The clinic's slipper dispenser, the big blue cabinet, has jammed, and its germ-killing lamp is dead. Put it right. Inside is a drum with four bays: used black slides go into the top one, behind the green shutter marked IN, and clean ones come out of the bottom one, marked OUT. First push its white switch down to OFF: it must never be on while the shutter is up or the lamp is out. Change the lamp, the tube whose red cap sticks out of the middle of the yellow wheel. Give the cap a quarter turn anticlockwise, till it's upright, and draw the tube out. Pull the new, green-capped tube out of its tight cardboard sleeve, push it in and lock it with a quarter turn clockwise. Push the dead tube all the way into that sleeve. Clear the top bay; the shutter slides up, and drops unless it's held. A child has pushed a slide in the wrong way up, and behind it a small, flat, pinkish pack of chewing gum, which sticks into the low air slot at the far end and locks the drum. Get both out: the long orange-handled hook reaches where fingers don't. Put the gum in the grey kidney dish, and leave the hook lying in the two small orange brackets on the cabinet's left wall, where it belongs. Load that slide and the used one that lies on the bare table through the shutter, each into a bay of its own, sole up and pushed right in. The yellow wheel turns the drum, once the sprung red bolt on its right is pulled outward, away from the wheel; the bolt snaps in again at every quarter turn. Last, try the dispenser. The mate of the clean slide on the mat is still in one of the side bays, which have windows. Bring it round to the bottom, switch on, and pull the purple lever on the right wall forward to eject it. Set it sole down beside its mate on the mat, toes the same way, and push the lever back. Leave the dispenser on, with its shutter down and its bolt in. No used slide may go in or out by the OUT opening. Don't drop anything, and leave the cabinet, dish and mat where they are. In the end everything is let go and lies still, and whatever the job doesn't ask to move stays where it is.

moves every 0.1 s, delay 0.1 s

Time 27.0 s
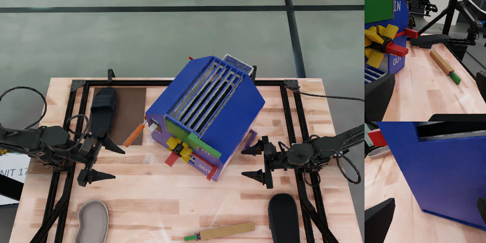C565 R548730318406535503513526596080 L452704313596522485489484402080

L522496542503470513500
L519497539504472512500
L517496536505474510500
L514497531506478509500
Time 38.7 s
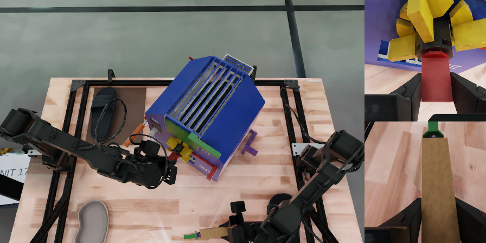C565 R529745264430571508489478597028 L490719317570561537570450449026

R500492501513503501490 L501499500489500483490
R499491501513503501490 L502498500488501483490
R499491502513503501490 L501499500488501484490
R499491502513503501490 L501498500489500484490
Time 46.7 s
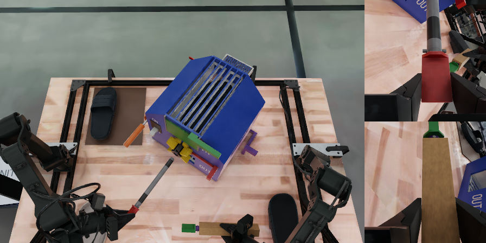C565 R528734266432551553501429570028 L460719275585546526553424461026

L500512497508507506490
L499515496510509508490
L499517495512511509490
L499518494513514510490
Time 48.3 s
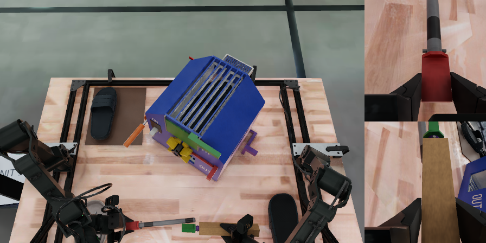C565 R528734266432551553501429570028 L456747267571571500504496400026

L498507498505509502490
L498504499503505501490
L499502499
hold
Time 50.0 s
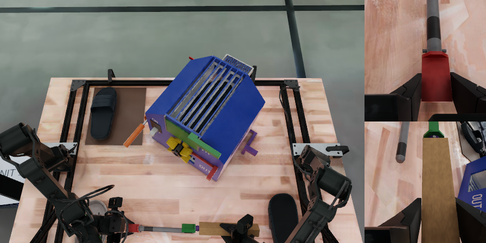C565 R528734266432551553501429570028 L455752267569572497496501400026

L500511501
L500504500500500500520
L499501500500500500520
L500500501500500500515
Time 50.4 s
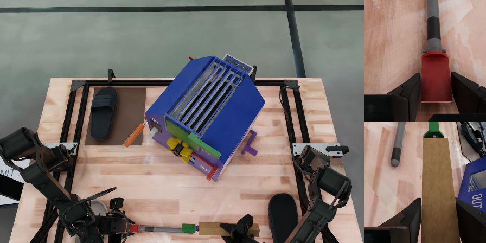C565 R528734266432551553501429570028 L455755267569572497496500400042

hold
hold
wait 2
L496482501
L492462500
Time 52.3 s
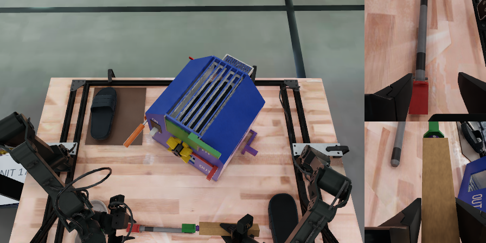C565 R528734266432551553501429570028 L463739263565574484501477403044

L553493497473499500500
L554488503474500497500
L552485509477500495500
L547482514480501494500
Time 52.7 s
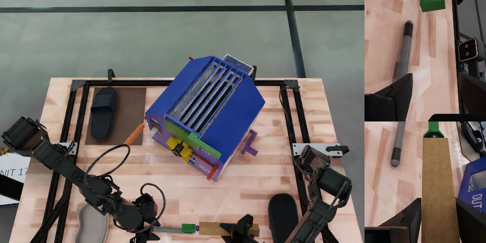C565 R528734266432551553501429570028 L484735264567563460502444417044

L538484516484502493500
L528487515488502494500
L515492509493502496500
L506497503497501499500
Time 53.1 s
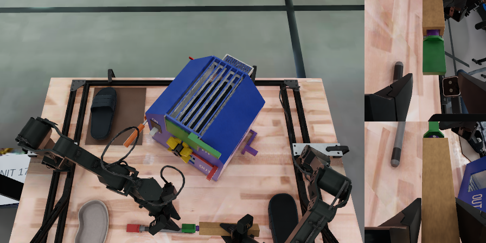C565 R528734266432551553501429570028 L496730269570549448496430428044

hold
hold
hold
hold
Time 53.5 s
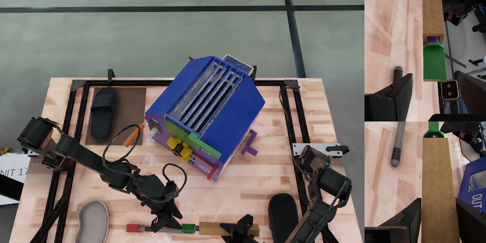C565 R528734266432551553501429570028 L497730269570549448496430429044

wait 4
L504503497
L508506494
L511505492
L511506492
L512506492
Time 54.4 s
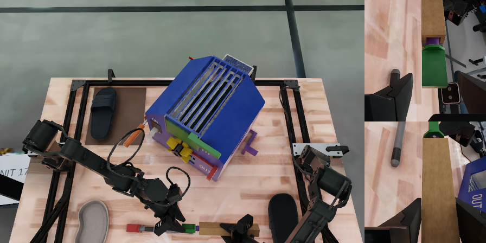C565 R528734266432551553501429570028 L500732266570549448496430429044

L511506492
L507504495500500499468
L502501499500500499468
L500500500500500500479
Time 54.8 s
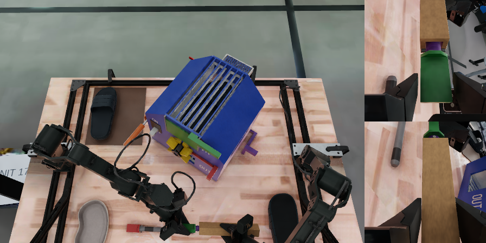C565 R528734266432551553501429570028 L503734264570549448496430429026

L500499500500500500486
L500499500500500500486
L500501500500500500486
R503500499 L494500500
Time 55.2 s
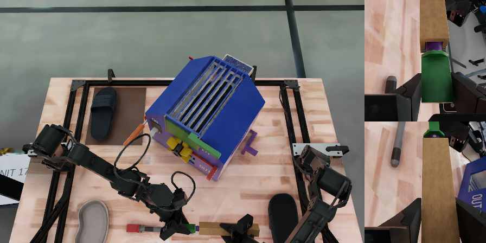C565 R528734266432551553502429570028 L503734264570549448496430429026

R506500499 L487500500
R508501500 L485501501
R509500499 L485501500
R509500500 L485501500
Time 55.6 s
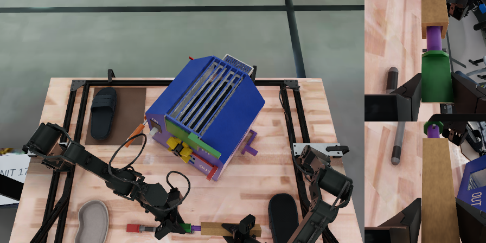C565 R530734265432550553502429570028 L498734264570549448496430429026

R509501500 L485500500
R509502500 L485500500
R507501500 L489501500
R506500500 L488500500
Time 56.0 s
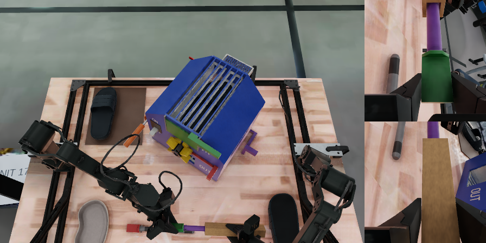C565 R533734265432550553502429570028 L493735265570549448496430429026

R507501500 L486501500
R509501500 L485501500
R509501500 L485500500
R509501500 L484501500
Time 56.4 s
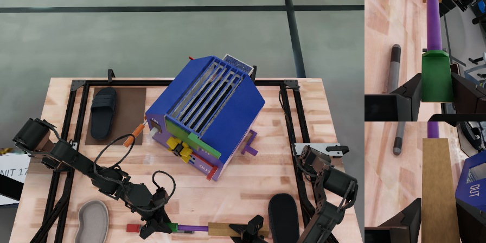C565 R536734265431550553502429570028 L487735265570549448496430429026

R509500500 L484500501
R509500500 L485500500
R506501500 L489501499
R506501500 L489501500
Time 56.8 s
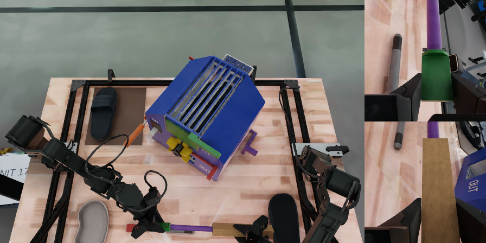C565 R539734265431550553502429570028 L482734265571548448496430429026

R507501500 L487500501
R509501500 L484501500
R509501500 L485501500
R509501500 L484501499
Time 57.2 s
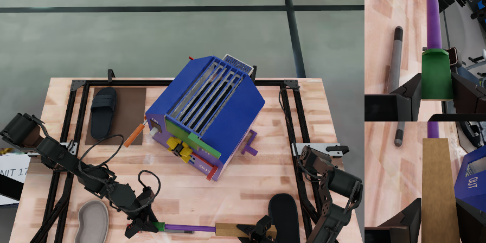C565 R542734265431550553502429570028 L477735265571548448496430429026

R509501501 L484501500
R509501500 L484500500
R506500500 L489500500
R503500500 L493495503498492500490
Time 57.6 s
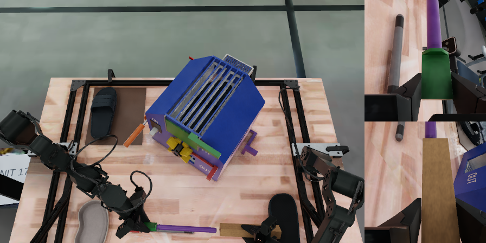C565 R545734265431550553502429570028 L471735265570549448495430429026

L494490506496484500490
L496492504497488500490
L495493504498488499490
L494490505497484499490
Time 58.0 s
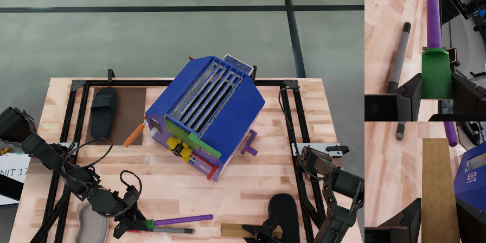C565 R546734265431550553502429570028 L469732266578547458506428431026

L495491504497488499490
L496493506497487500490
L494491505497485499490
L495492504498488499490
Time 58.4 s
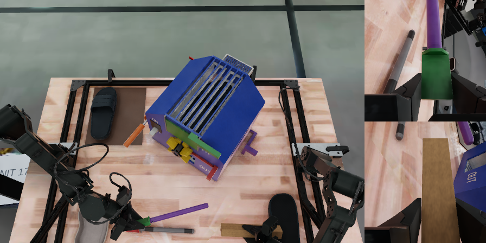C565 R546734265432550553502429570028 L467729269586545474520425436026

L496492505498489499490
L495492504498488499490
L495492504497487499490
L496492504497488499490
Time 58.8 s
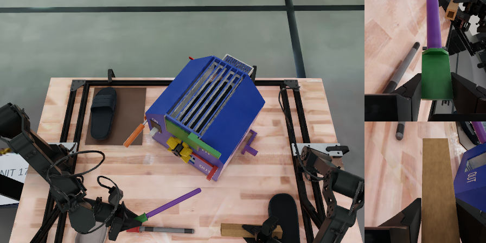C565 R546734265432550553502429570028 L465726270590543488529423443026

L496493503498489500490
L495494503498490500490
L496494503498491499490
L497495503498492499490
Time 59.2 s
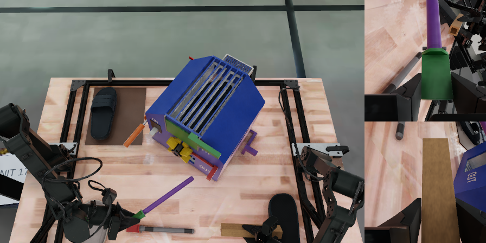C565 R546734265432550553502429570028 L464723272591542500536422449026

L497495503498492500490
L497495503499493500490
L497495502499493499490
L497496502499494499490
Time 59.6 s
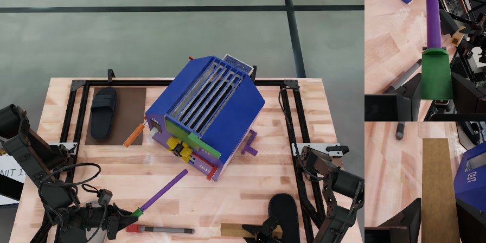C565 R546734265432550553502429570028 L462721273591541508540421454026

L497496502498494499490
L498498501499496500490
L499498502500496500490
L498497501499496500490
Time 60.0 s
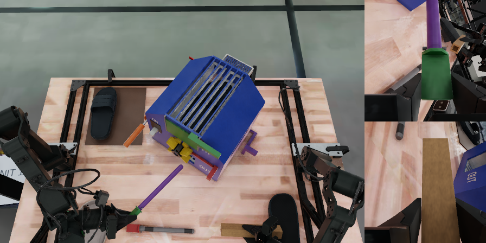C565 R546734265432550553502429570028 L462720273590541514543420458026

L498496502499494499490
L498496503499494499490
L497496502499494500490
L497496502498494500490
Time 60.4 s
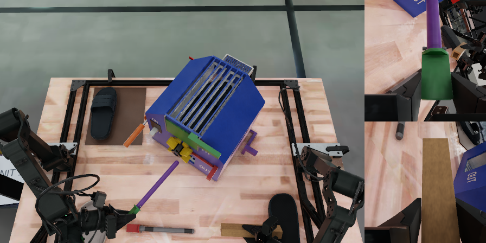C565 R546734265432550553502429570028 L461719274589541520546419462026

L498497502499495500490
L499498501
hold
hold
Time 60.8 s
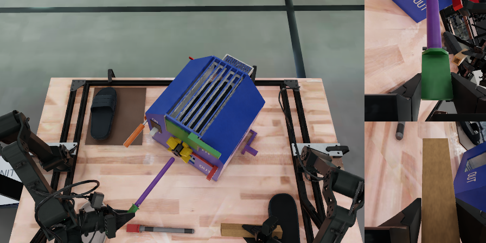C565 R546734265432550553502429570028 L460718275588541524547419466026

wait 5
R495501501493500500490 L502499501500499500490
R490502501487500500490 L503500502
R488503500484500500490 L505500502500498499490
R488502498483500501490 L505500503
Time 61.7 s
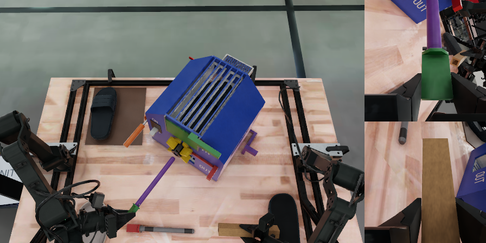C565 R542735265432557545502439580028 L461718275588541525547419467026

R492501499488500501490 L506500507
R496501500493500500490 L508501511
R498501501496499500490 L508501513
R497501500496500500490 L508500512500500499490
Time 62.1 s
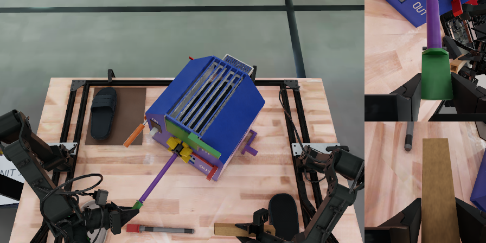C565 R540735265432562538503450587028 L464718279588540526547418467026

R496501500496500500490 L508499512
R497500500496500500490 L508500512
R497501500496500500490 L508501512
R498501500 L506500509
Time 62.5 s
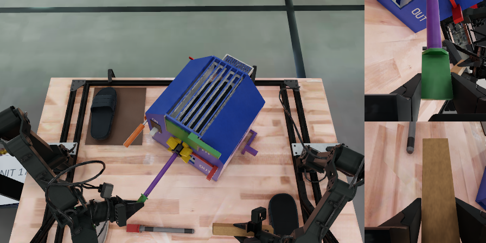C565 R539735265431564534503455589028 L467718284588539526547418467026

R497501500496500500490 L506500509498500497490
R496501501494500500490 L507500510497500495490
R495501500494500500490 L508500512496500494490
R496501500494499500490 L508500513496500494490
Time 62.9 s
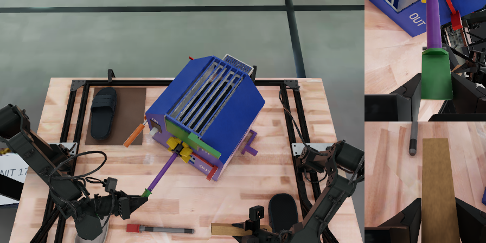C565 R537736265431566530503461592028 L470718287590535525542414470026

R496501500494499500490 L508500512496500494490
R496501500494500500490 L508500512496500494490
R495501500494500500490 L508499513496500494490
R496501500493500500490 L509499513496500493490
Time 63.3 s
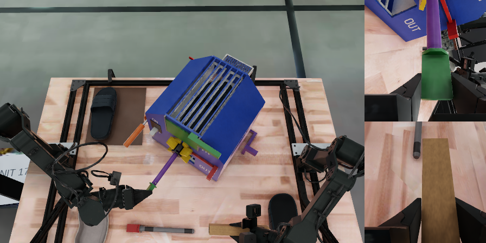C565 R536736265431569524503469595028 L474718292593529523534409476026

R496501500493500501490 L508499512496500493490
R496501500494500500490 L508500512496500494490
R495500500494500500490 L508500512496500494490
R495500500494500500490 L508500512496500494490
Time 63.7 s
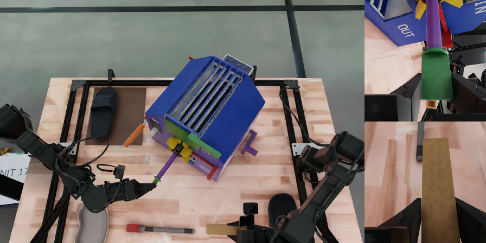C565 R534736265431570518503478598028 L477718297595522522526405481026

R496502500494500501490 L508500512496500494490
R496502500494500500490 L508500512496500494490
R496501500494500500490 L507500512496501494490
R496503500494500500490 L507500512496501494490
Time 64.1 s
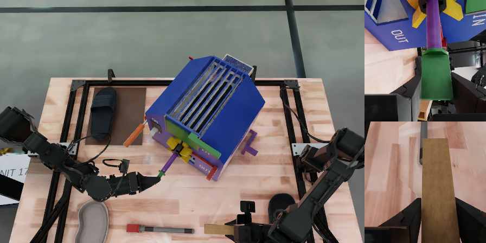C565 R532737265431571512504487599028 L480717302597515521518402488026

R496505500495500500490 L508500512496500493490
R497505500495499500490 L508500513496500493490
R497505500495499500490 L508501513496500494490
R496505500495500500490 L507500512496500494490
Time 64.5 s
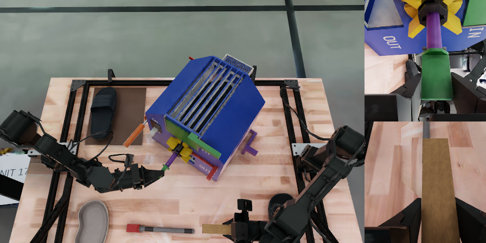C565 R531739265431572506503494600028 L484717307598508520509401493026

R497507500497500501490 L507500511497500496490
R499509500 L507501512
R500511500499500500490 L509500512499500498490
R499511500 L509500512
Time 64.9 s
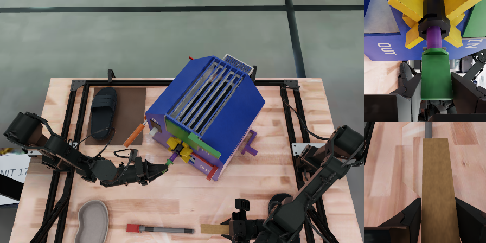C565 R530742265430572504503498600028 L487717311598504520505400497026

R499511500499500500490 L508500513499500498490
R499512500499500500490 L508500513
R499510501 L507500510
R500511501 L504500504
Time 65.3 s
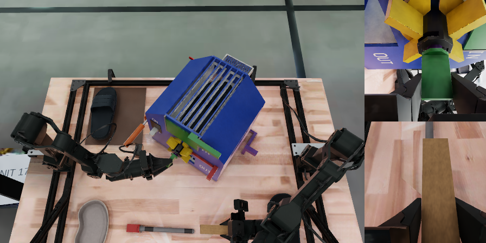C565 R530746265430572503503499600028 L490717316598502520503400498026

R501514500
R500516500
R500516501
R500515500
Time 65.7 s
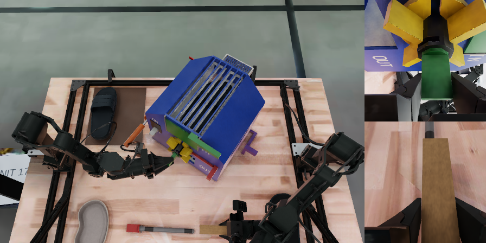C565 R530752265430572503503499600028 L491717316598502520503400498026

R500515500
R500511500
R501506501
hold
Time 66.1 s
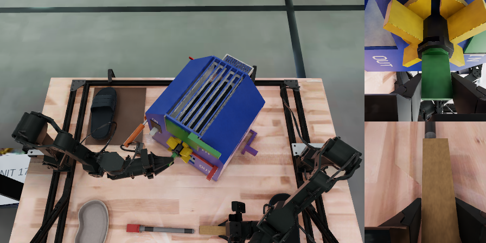C565 R530756265430572503503499600028 L491717316598502520503400498026

L500501501504500506490
L500501500509500513490
L500501500512500516490
L500501500512500517490
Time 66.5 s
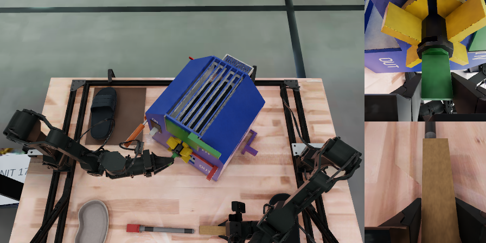C565 R530756265430571503503499600028 L491718316597514520516402488026

L500500500511500516490
L500500500511500516490
L500501501511500517490
L500500500512500517490
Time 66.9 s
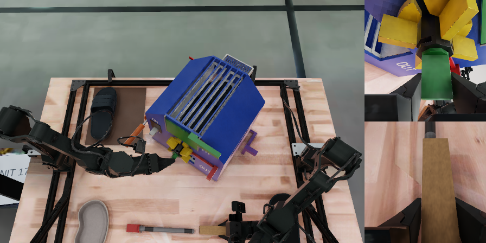C565 R530756265430571503503499600028 L490718316592532524538411473026

L499501501512499517490
L499501501511499516490
L499501501511500516490
L500500501512500516490
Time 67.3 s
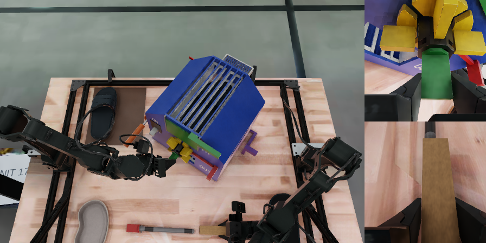C565 R530756265430571503503499600028 L490719317582548530557428460026

L499501501512500517490
L499500501512499517490
L499501501511500517490
L499501501512500517490
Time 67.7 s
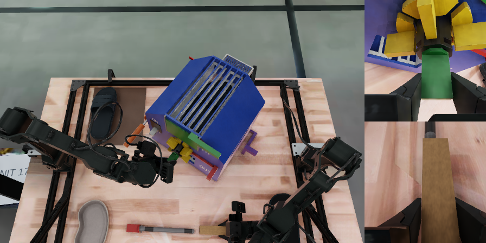C565 R530756265430571503503499600028 L490719317570560539571451450026

L499501501512500516490
L499500501512499516490
L499500501511500516490
L498500501511500517490
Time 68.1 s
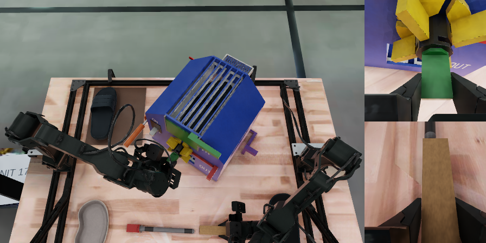C565 R530756265430571503503499600028 L489719317555567550579477444026

L499499501511500517490
L499500501512500517490
L499500501507500510520
L500500501503500503520
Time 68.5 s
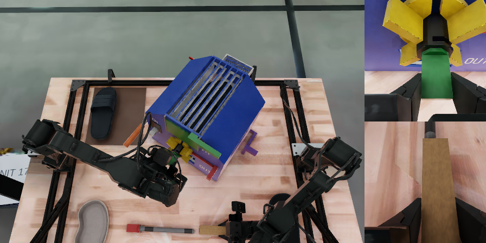C565 R530756265430571503503499600028 L488719317541569560581502442029

L500500501500500500515
hold
hold
hold
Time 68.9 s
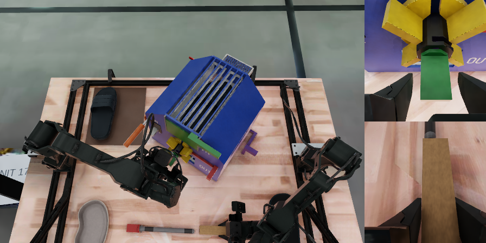C565 R530756265430571503503499600028 L489719318541569559581501442044

hold
L498497498
L497494494
L496493494
L496493495
L496495495
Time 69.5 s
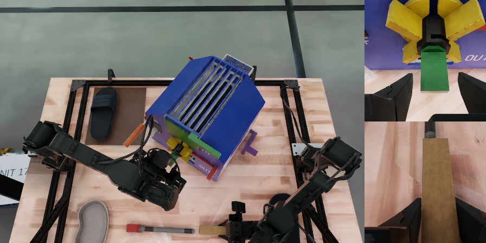C565 R530756265430571503503499600028 L487717315541569559581502442044

L497495496
L498495496
L498495496
L498496497
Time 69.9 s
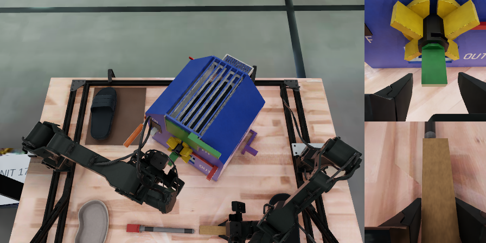C565 R530756265430571503503499600028 L486715314541569559581502442044

L498497497
L499496497
L498497497
L498497498
